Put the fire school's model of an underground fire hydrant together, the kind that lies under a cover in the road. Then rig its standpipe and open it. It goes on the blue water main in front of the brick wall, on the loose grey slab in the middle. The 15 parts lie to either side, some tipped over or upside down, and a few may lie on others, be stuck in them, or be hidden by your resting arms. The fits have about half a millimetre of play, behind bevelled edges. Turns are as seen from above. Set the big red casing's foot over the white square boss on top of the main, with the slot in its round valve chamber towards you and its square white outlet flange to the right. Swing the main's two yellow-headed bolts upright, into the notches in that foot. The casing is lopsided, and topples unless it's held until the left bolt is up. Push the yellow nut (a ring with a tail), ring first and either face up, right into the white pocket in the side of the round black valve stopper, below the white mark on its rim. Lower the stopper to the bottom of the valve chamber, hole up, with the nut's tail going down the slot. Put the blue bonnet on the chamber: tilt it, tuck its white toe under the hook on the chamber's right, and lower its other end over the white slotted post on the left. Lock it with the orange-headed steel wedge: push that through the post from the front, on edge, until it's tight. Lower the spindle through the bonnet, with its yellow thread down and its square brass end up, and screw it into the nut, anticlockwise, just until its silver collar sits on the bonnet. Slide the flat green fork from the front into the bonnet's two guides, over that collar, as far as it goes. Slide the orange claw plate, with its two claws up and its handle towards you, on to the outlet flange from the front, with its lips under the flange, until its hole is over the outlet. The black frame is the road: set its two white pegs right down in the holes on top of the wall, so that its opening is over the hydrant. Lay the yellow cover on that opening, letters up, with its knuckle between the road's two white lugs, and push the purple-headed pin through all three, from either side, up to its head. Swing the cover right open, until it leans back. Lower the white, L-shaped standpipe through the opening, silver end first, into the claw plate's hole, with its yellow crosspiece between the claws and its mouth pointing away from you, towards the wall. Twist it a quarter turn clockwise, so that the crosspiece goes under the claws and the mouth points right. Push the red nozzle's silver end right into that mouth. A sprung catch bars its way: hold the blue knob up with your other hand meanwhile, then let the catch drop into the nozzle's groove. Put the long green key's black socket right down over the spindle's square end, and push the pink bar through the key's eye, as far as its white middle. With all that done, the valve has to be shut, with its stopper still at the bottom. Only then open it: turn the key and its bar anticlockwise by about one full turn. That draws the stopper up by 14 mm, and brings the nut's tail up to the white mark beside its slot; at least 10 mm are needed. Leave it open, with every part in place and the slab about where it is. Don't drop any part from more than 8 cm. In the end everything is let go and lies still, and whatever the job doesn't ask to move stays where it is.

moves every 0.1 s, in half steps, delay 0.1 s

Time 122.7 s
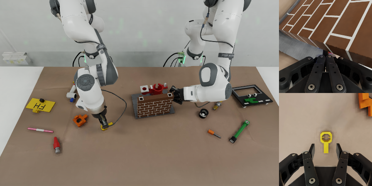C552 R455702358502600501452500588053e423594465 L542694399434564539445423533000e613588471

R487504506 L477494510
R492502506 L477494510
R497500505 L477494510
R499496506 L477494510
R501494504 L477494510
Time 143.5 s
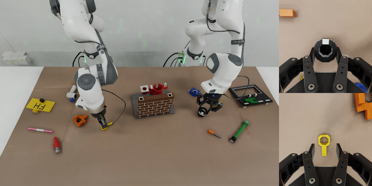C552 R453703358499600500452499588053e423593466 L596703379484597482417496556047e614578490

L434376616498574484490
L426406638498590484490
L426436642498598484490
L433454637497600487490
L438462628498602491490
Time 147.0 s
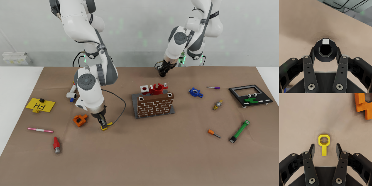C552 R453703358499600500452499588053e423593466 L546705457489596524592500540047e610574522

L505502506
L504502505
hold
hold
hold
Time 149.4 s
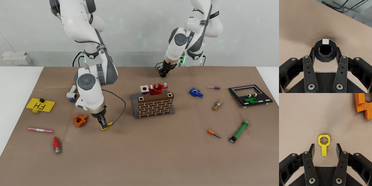C552 R453703358499600500452499588053e423593466 L548708458490596525592500540047e610574521

L496500498
L496500498
L496500498
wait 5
R500522500
R500546500502498499500
R502554499
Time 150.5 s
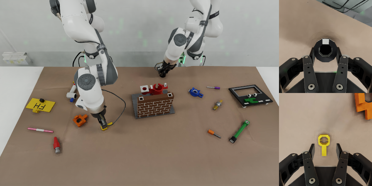C552 R453703359499600501452499588053e423594465 L547708458490596525592500540047e609574520

R502558493
R503556490
R503550488
R501538489
R501526489
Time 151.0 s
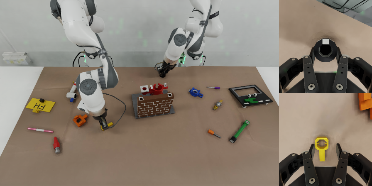C552 R453711360499600503452497588053e423596463 L547708458490596525592500540047e609574520

R501518489
R501514489
R501514489
R500514490
R499512493498498501460
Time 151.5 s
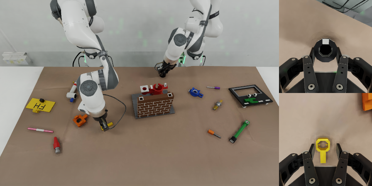C552 R454712359499600502452498588053e423596463 L547708458490596525592500540047e609574520

R499506496500498500460
R499502496500500500460
R498498497498500501464
R498496497498500501466
R499496498500500500466
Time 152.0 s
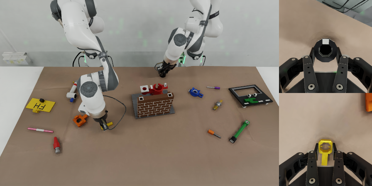C552 R454714359500600501451499587034e423597462 L547708458490596525592500540047e609574520

R499498498500500500467
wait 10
L501502502500500500514
L501502502500500500513
L501502502500500500513
L500500500498500501507
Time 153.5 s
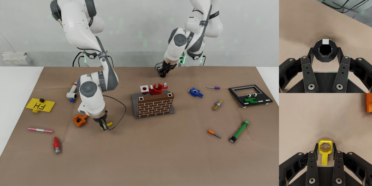C552 R453714358500600501451499587034e423597462 L547709458490596525592499540056e609574520

hold
hold
hold
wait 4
R501476502 L502474493
R500450500 L504450489
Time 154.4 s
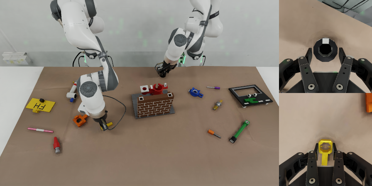C552 R453713358500600501451499587034e423597462 L547709458490596525592499540060e609574521

R504412505 L509410480
R509382511 L515374470
R532364541502510486490 L521346458502476512500
R557358565505518471490 L527332448505454522500
R577370594511528456490 L530340448515430534474
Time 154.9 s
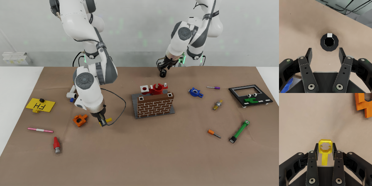C552 R456697358503600502453500588034e422592467 L547693453484595525589504545060e613574527

R583386615513534446490 L528354455521416542474
R584406632520542438490 L523372461530412548477
R585418639525544435490 L521386465537412547492
R584426645533546433490 L519398469547416550500
R584430645538546429490 L519402472553420550500
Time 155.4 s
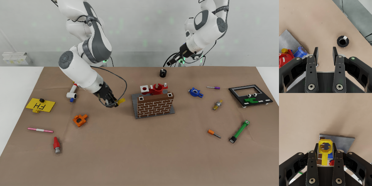C552 R476674376544589508476503597034e419582482 L550668442444581519552516584034e620576539

R584434645544544430490 L518402471558426554500
R583438643548540429490 L516402469563432554500
R583440643552534433490 L514396469569440558500
R585442642553530435490 L511392466573444560500
R585442639551524442490 L496386460576452560500
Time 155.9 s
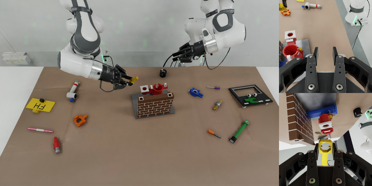C552 R496658399585551515496478598034e417576496 L552650434412547510507492599034e624577540

R585444639550520447490 L483382452577460562500
R577452630542514459490 L449408459564474549500
R569458619536512469490 L421438465549486536500
R552466601528508483490 L409474478532496518500
R542470589521506491490 L405496486521500507500
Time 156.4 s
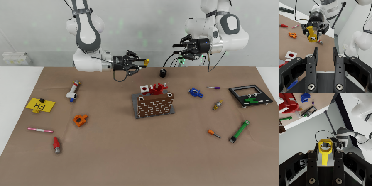C552 R514646419598515516492456590034e418574506 L545631427401512499494457590034e625577538

R530476573514506499490 L419504488513502500500
R521480562512504503490 L432502488510502500500
R509494544509506505490 L456498486509502498500
R501504530511506507490 L473498485507502499500
R495512519509506508490 L483496485506502498500
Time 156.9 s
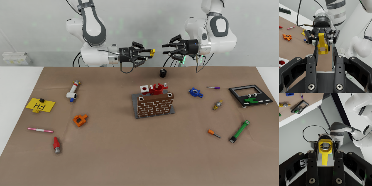C552 R521640429598509517489453588034e418573514 L533632428400510499495453588034e624576535

R492516516509506508490 L488496484506500498500
R494518515508506507490 L486494486506502498500
R494518515508506507490 L487494487506502498500
R494512515507506505490 L489496489506502498500
R497506512505504503490 L491500492
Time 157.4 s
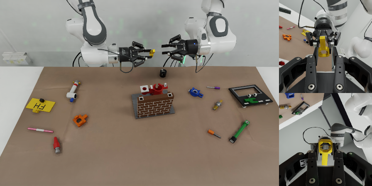C552 R520641430598511516492451587034e418573516 L532631427401510500495452588034e623575534

R499500508 L496502495
hold
hold
L502500503
R502502496 L504500505
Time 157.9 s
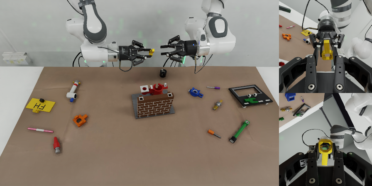C552 R520641431598512514494449586034e418573519 L531631425401511500495450587034e623575531

R502502496 L504500505
R502502496 L504500505
R502502496 L504500505
R502502496 L504500505
R502502496 L504500505
R502502496 L504500505
R502502496 L504500505
R502502496 L504500505
R502500496 L504500505
R502500496 L504500505
R502498496 L502498503
R500496497 L502498503
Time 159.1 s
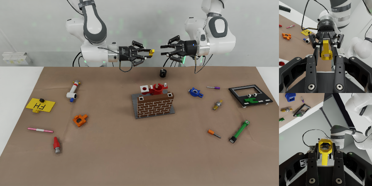C552 R520642431598512514494449586034e418573518 L531632425401511500495451587034e623575532

R500496497 L502498503
L502498503
L502498503
hold
hold
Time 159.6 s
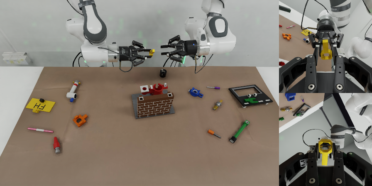C552 R520641431598512514494449586034e418573518 L531631425401511500495451587034e623575532

hold
hold
hold
hold
hold
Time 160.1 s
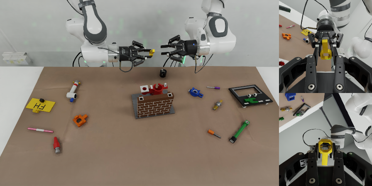C552 R520641431598511514493449586034e418573518 L531631426401511500495451587034e623575532

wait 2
L478500502506498501500
L457500504512498498500
L447500504510498500500
L443498499506498501500
L447494494
L450492488501496504500
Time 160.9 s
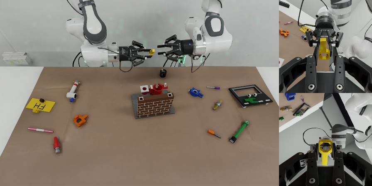C552 R520641431598511514493449586034e418573518 L527633428401514502494447585034e623575532

L460492485502496506500
L469492484502496506500
L475492481502496506500
L477492480502496506500
L478492482501496504500
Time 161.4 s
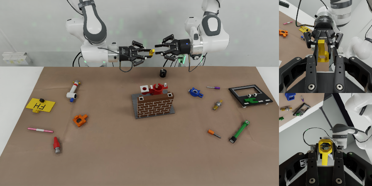C552 R520641431598511514493449586034e418573518 L524633429401514501494447585034e622575532

L478492482501496504500
L479496483501498504466
L484500487500500503466
L489504489501502502469
R500506497 L489500499500504503484
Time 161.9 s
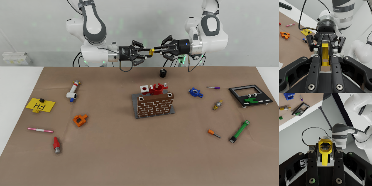C552 R520641431598510515492450586034e418573518 L523632426401512498492446584015e622575532

R503506500 L490498503500504503487
R504504502 L492498506498504501487
R505504503 L493498508498504501487
R507504505 L495496509
R507504505 L496496508
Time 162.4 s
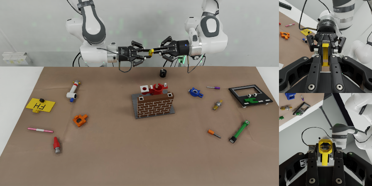C552 R519641430598510514493449586034e418573518 L522632425401512499492446584013e621574530

R507504505 L496496508
R507504505 L496496508
R507504505 L496496508
R507504505 L496496508
R507504505 L496496508
R507504505 L496496508
R507504505 L496496508
R507504505 L496496508
R507504505 L496496508
R507504505 L496496508
R507504505 L496496508498502501521
R507504505 L496496508498502501521
R507504505 L496496508498502501521
R504502505 L501500502497500500511
L511504494
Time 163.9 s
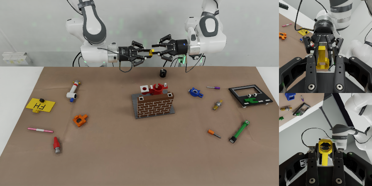C552 R520641431598511514493449586034e418573518 L520631427401511501495446584034e621574530

L512504493
L512504493
L512504493
L511504494
L510506497
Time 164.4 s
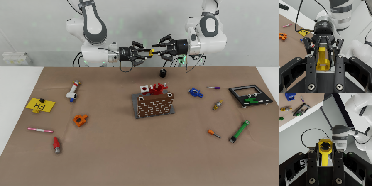C552 R520642431598511514493449586034e418573518 L520631426401511501494447584034e621574530

L507506499
L504506502
L501506504
L501504504
L501502504
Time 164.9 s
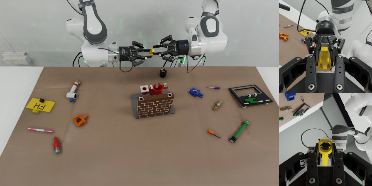C552 R520642431598511514493449586034e418573518 L521632426401511500494447584034e621574530

hold
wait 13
L498498501502500499500
L498498501502500496500
L499498498503502495500
L498498497504502492500
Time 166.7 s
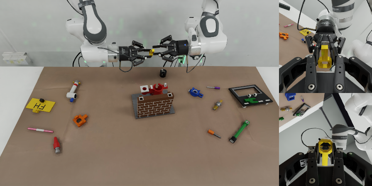C552 R520641431598511514493449586034e418573518 L521632426401512500493447585034e621574530

L496496495507502492500
L495492491508500491500
L495490491509500493500
L495490491508500494500
L497492492508500497500
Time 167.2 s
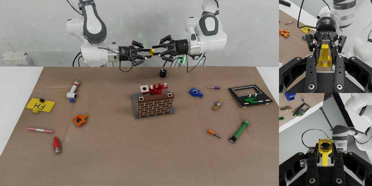C552 R520641431598511514493449586034e418573518 L521633426401516500492447584034e621574530

L498494494506500498500
L498494494506500498466
L498494494506500498466
L498494494504500499469
L499494496504500499484
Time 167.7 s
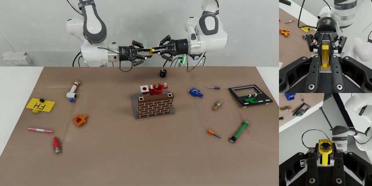C552 R520641431598511515493449586034e418573518 L521632426401517501491446584015e621574530

L498496497503500500486
L498496497503500500486
L498496497501500502486
L498496497
L498496497
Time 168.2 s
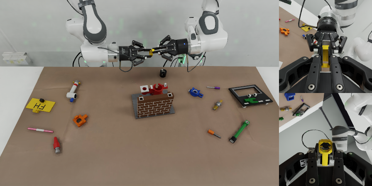C552 R520641431598511514493449586034e418573518 L520632426402518501491445583014e621574530

L498496497
L498496497
R500504500 L498496497
R500504500 L498496497
R500504500 L498496497
R500504500 L498496497
R500504500 L498496497
R500504500 L498496497
R501504502 L498496497
R501504502 L499496498
R501504502
R501504502
R502504503
R501502502
R498498501
R498498501500498500520
R498500501500498500520
R498500501500498500520
R500498500502500499514
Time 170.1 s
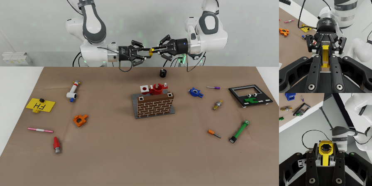C552 R520641431598512514493449586046e418573518 L520631425401517501492445583014e621574530

R500494497 L504516502
R502490496 L504520505
R502490496 L504520505
R502490496 L504520505
R503490498 L502516503
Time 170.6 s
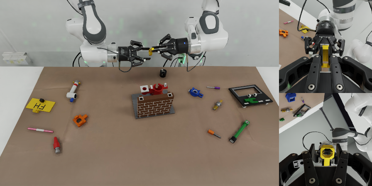C552 R519642431598512514494449586053e418573518 L520630425401516501492444582014e621574530

R503490498 L503510500
R503490498 L502506499
R503490498
R478490495 L516504500
R451490490 L531504504
